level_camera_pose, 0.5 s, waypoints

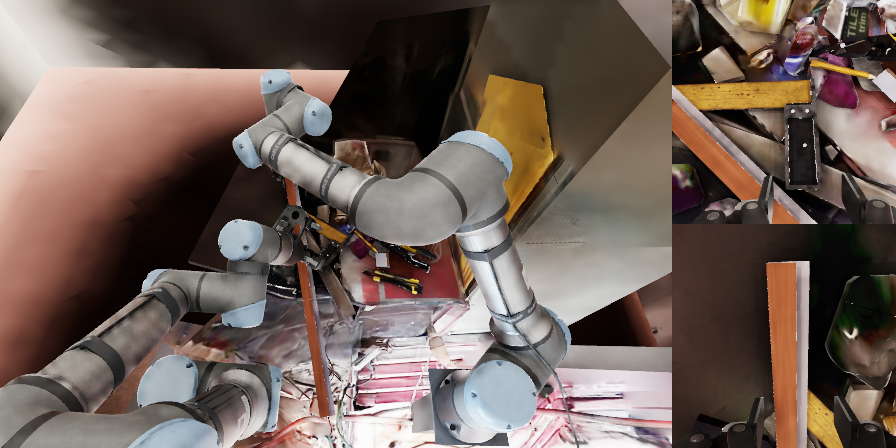R -129 865 659, 3 98 -20, 99 0 16, 52. L -65 856 422, 37 87 33, 79 -11 -60, 53. Camera 960, 0 86 51, 100 0 0
R468716415503598480599500516052 L484714356537587533579489440053

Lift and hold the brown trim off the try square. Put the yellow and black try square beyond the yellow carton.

R467717415504598479599500516052 L485715355537587533579489440053
